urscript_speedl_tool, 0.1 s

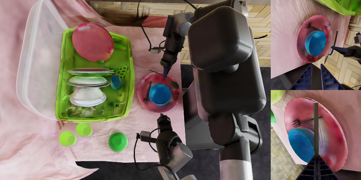R 150 1179 424, -25 76 -60, 47 64 60, 6. L 116 1077 192, -12 71 69, -12 -70 70, 19. Camera 1261, 0 96 28, 100 0 0

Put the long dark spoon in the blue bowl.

speedl(in_tool([-0.007, -0.001, 0.012, -0.06, 0.01, -0.06]), a=5) # right
rq_move(255) # right
speedl(in_tool([0.000, 0.000, 0.000, 0.00, 0.00, 0.00]), a=5) # left
rq_move(205) # left
